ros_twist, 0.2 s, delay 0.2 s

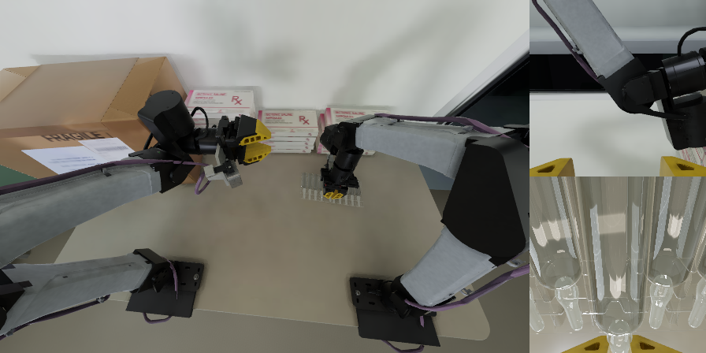R 268 -177 37, -31 2 -95, -9 -100 1, 7. L 275 35 287, 3 -100 -1, -2 1 -100, 39. Camera 51 9 555, 47 7 -88, 8 -100 -4

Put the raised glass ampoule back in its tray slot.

right_twist: {linear: {x: 0.029, y: 0.000, z: 0.002}, angular: {x: 0.01, y: -0.02, z: 0.00}}
right_gripper: {position: 0.002}
left_twist: {linear: {x: 0.000, y: 0.000, z: 0.000}, angular: {x: 0.00, y: 0.00, z: 0.00}}
left_gripper: {position: 0.040}
